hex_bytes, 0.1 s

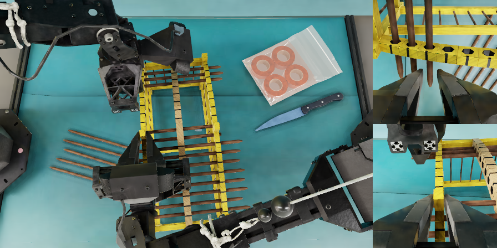R -79 504 131, -10 31 95, 99 3 10, 9. L -115 534 243, -2 100 0, 11 0 -99, 13. Camera 694, -1 96 29, 100 1 0

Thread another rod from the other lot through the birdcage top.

800800800800800800FFF7E38057F6800800800AFF
